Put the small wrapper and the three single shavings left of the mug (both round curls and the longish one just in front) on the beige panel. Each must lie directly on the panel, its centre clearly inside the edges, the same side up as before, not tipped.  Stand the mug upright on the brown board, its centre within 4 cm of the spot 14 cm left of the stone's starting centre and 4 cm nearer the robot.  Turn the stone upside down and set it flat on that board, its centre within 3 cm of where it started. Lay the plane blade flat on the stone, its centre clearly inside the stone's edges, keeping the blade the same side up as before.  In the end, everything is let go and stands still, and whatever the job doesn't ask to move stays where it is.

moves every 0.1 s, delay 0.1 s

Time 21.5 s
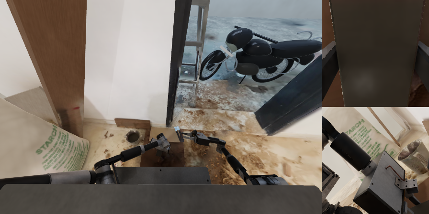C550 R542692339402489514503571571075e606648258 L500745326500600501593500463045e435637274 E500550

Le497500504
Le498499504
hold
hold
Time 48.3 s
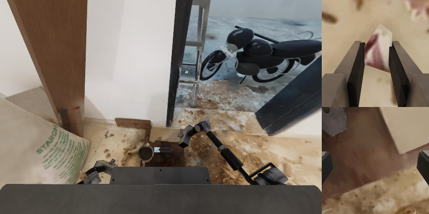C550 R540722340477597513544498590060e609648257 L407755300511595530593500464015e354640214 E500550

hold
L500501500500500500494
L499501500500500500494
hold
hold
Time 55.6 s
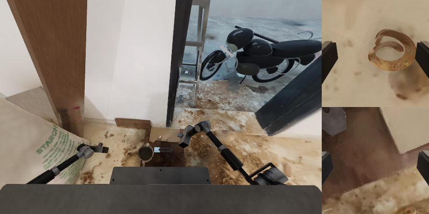C550 R540722340477597513544498590060e609648257 L376748329501597525600501493054e348638233 E500550

hold
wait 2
L502502498
L504504497
L505506497
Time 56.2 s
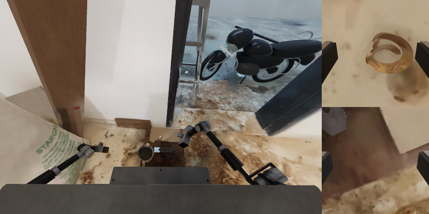C550 R540722340477597513544498590060e609648257 L377748329501597525600501493054e349638233 E500550

L505507497
L504507498
L503507499
L502508499
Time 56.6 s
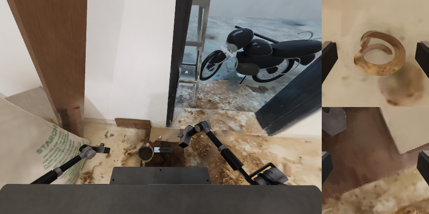C550 R540722340477597513544498590060e609648257 L379750328501597526600501493054e351639233 E500550

L501509499
L500508499
L500507500
L500506500
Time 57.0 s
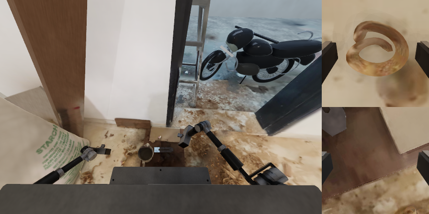C550 R540722340477597513544498590060e609648257 L379754327501597525600501493054e352640233 E500550

L500505500
L500503500
hold
L500500500
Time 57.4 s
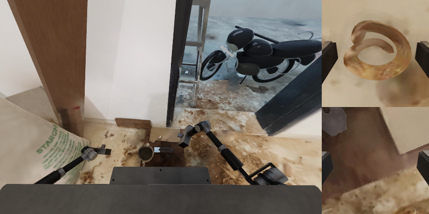C550 R540722340477597513544498590060e609648257 L379755328501597525600501492054e353640234 E500550

hold
L500500499
L500499499
hold
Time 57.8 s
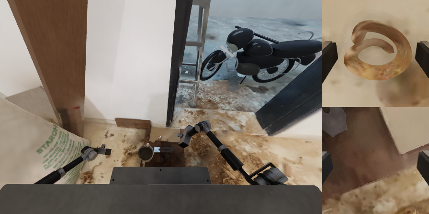C550 R540722340477597513544498590060e609648257 L379755328501597525600501493054e353640234 E500550

L500500500500500500460
L500500500500500500460
L500501500500500500472
L500501500500500500475
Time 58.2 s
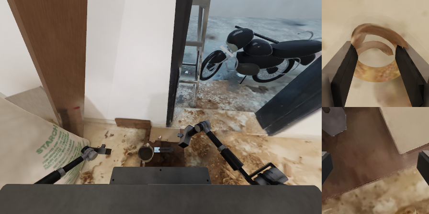C550 R540722340477597513544498590060e609648257 L380754328501597526600501493026e353640234 E500550

L500500500500500500475
L500500500500500500475
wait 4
L500492500
L500484500
L506479502500501500490
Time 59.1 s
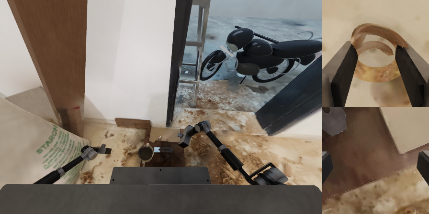C550 R540722340477597513544498590060e609648257 L381752328501597526600501492026e352640234 E500550

L512476504
L528481510501504500490
L541488514500506500490
L552493516499506499490
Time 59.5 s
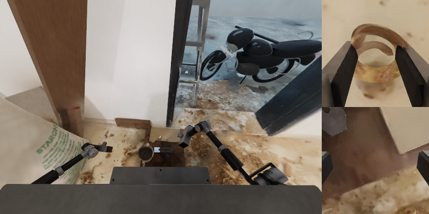C550 R540722340477597513544498590060e609648257 L388744330502597525599501489026e353640235 E500550

L559495521501507499490
L562496521501508500490
L562496520500508500490
L562496521500508499490
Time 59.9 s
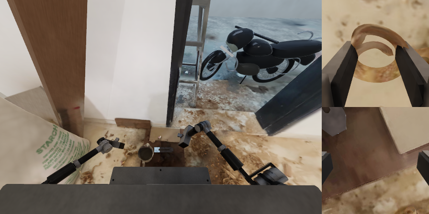C550 R540722340477597513544498590060e609648257 L413742338505597525598501478026e365645245 E500550

L561496522500508499490
L562496522500507499490e544506527
L562497521500507500490e546504526
L562498520500508500490
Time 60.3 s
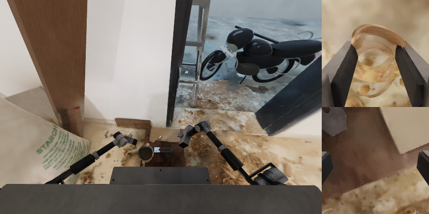C550 R540722340477597513544498590060e609648257 L439741346508597524594500467026e382648257 E500550

L562497521501508499490
L561497521501507499490
L559498520500507500490
L552500518500507500490
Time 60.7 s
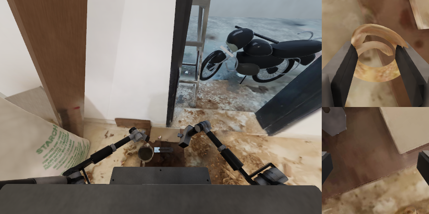C550 R540722339477597513544498590060e609648257 L464740354510597523590501456026e401645270 E500550

L545501516500506500490
L533506511500504500490
L525508508
L515511505500501500490
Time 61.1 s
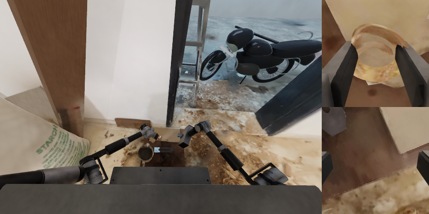C550 R540722339477597513544498590060e609648257 L481742360512597522586501450026e416639280 E500550

L506513502e508490513
L502513501e504492511
L499513501
L500507500500501500524
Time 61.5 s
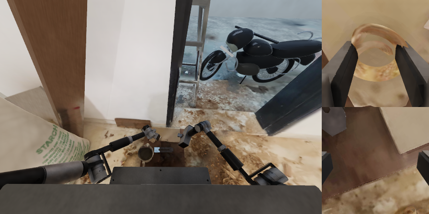C550 R540722339477597513544498590060e609648257 L484748360512597522586501449026e421636284 E500550

L500502500500501500524
L500501500500500500515
hold
hold
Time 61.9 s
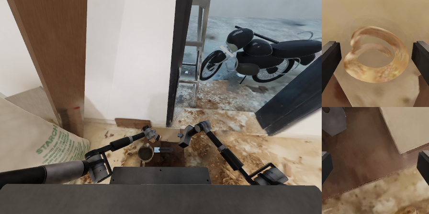C550 R540722339477597513544498590060e609648257 L484749360512597522586501448049e421635285 E500550

hold
L500492500
L499483500
L497476499
L492474499500499500500
L479480501500496500500
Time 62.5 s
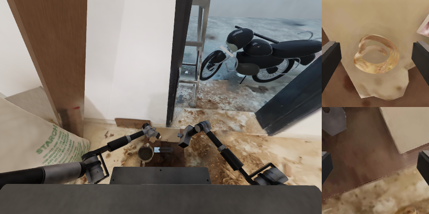C550 R540722339477597513544498590060e609648257 L484740361513597522586501448049e416637283 E500550

L466488501500494500500
L451497502500492500500
L440503503500491500500
L437505503500491500500
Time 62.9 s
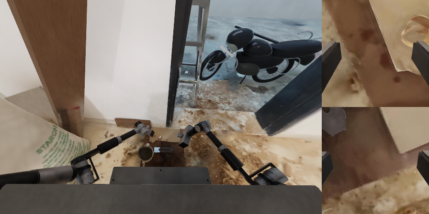C550 R540722339477597513544498590060e609648257 L468735362511597524590500457049e403641279 E500550

L437505503500490500500
L435505503500490500500
L436505503500490500500
L436506503500490501500
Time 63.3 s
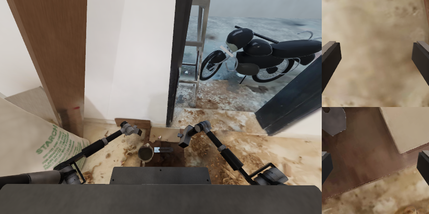C550 R540722339477597513544498590060e609648257 L440737364507597524596500471049e387643273 E500550

L439506503500491501500
L454512502500493500500
L468517501500495500500
L484518500e504502498
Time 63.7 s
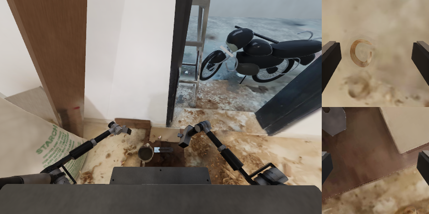C550 R540722339477597513544498590060e609648257 L418741365504597526599501483049e377642270 E500550

L495517500e509503500
L500510499
L501502500
hold
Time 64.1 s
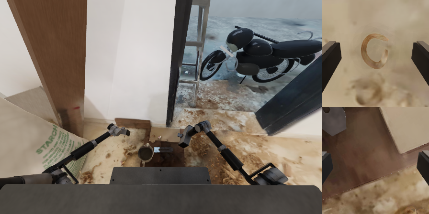C550 R540722339477597513544498590060e609648257 L415747365503597525599501484049e379643269 E500550

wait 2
L499504498
L499507497
L499508498500500500491
L499509498500500500491
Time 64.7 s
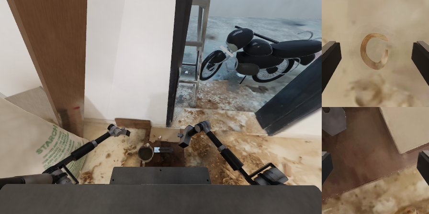C550 R540722339477597513544498590060e609648257 L415748365503597525599501484046e379643269 E500550

L499510498
L500510499
L500505500
L500505500
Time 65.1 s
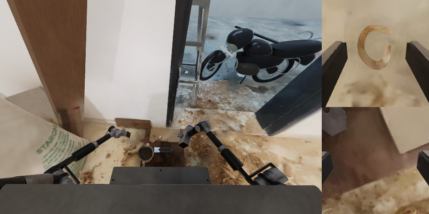C550 R540722339477597513544498590060e609648257 L414752363503597525599501484041e380643269 E500550

L500507500
L500507499
L500506500
L499503500
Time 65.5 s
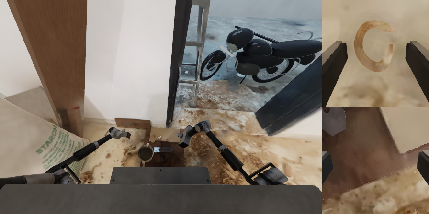C550 R540722340477597513544498590060e609648257 L414755363503597525599501484041e381643270 E500550

L500501500
L500500500
L500500500
hold
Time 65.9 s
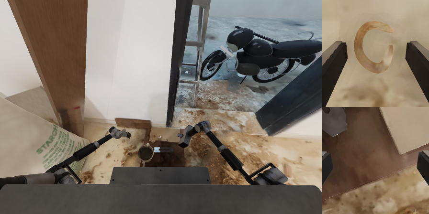C550 R541722339477597513544498590060e609648257 L415755363504597525599501484041e382643270 E500550

hold
L500501500500500500460
L500500500500500500460
L500500500500500500486
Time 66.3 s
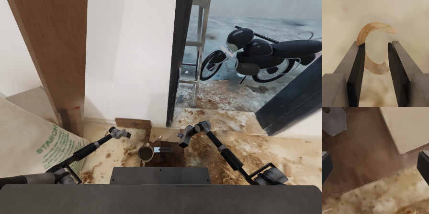C550 R540722339477597513544498590060e609648257 L415755363504597525599501484015e381643270 E500550

L500501500500500500486
L500501500500500500486
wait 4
L500491500
L500483500
L508478502501502499490
L514476502
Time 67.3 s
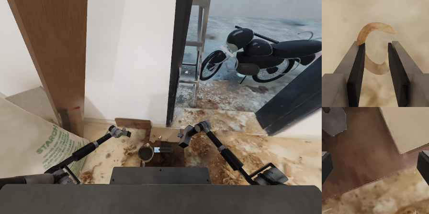C550 R540722339477597513544498590060e609648257 L416749364504596526599500483015e381643269 E500550

L531480505503504499490
L545486508504507499490
L556491508504509498490
L564493509505509498490
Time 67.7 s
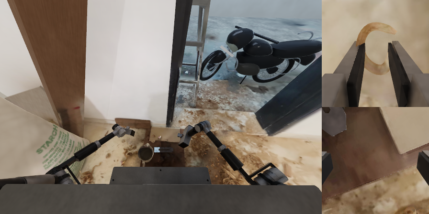C550 R540722339477597513544498590060e609648257 L430743366507596529597500476015e384644269 E500550

L565494509506509498490
L565495509506510497490
L564496509505510498490
L565497510505509498490e541495512
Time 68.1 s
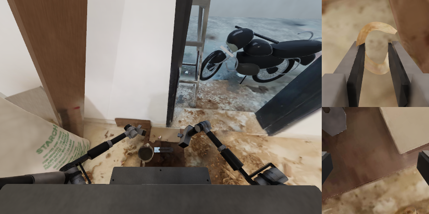C550 R540722339477597513544498590060e609648257 L457740369515592535593499462015e397644273 E500550

L558499509504508498490e538494512
L551501507504507498490
L538504506503505499490
L525509502502504500490
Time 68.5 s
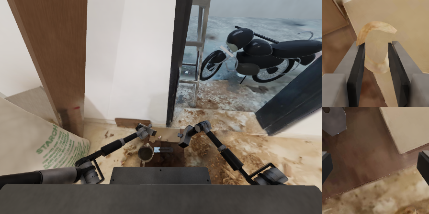C550 R540722339477597513544498590060e609648257 L480741373522589539587500451015e411641278 E500550

L515512502
L505515500e508492511
L501514500e505492511
L499513501
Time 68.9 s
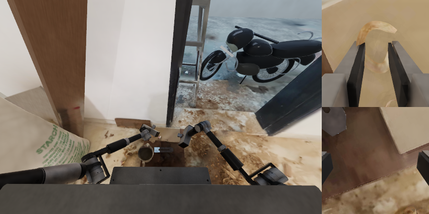C550 R540722339477597513544498590060e609648257 L486746374523589540586501449015e418637282 E500550

L499508500499500500524
L500502500499500500524
L501500500500500500512
L501501500
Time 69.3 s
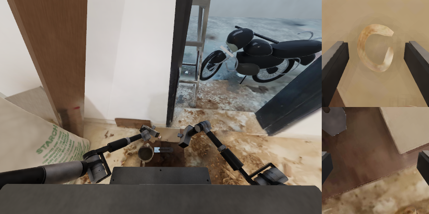C550 R540722339477596513544498590060e609648257 L485748374523589540586501449038e420636284 E500550

hold
hold
hold
hold
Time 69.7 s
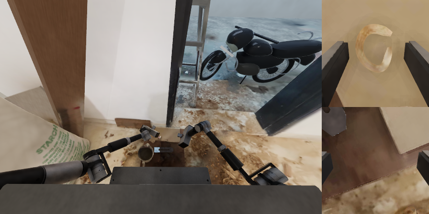C550 R540722339477596513544498590060e609648257 L486749374523589539586501449038e419636284 E500550

L500492499
L499485499
L498479496500501500500
L494475494500502500500
L485480487500507501507
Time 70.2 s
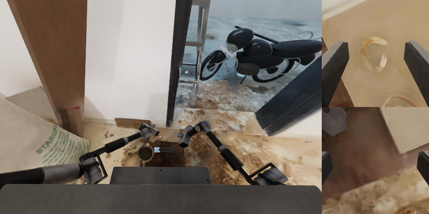C550 R540722339477597513544498590060e609648257 L486740374524589540586500448038e413638282 E500550

L476488480498511503507
L464497473497516504500
L458502467497520504500
L453505465497521505500e449502485
